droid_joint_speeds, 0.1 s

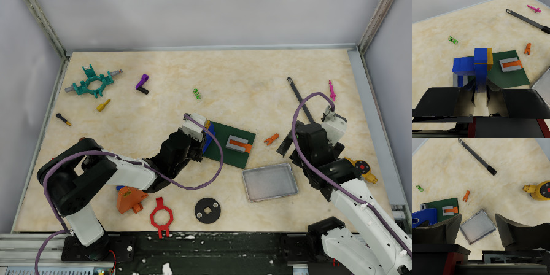R joints 21 47 33 -31 25 42, 247 -266 125, 73 -16 -66, -42 -87 -25, 86. L joints -48 100 34 44 -19 -7, 324 16 65, 82 -45 -34, -48 -88 1, 16. Camera -167 -35 953, 49 4 -87, 1 -100 -4

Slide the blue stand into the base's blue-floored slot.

[0.00, 0.00, 0.00, 0.00, 0.00, 0.00, 0.00, 0.00, -0.20, 0.07, -0.22, 0.01, -0.02, 1.00]
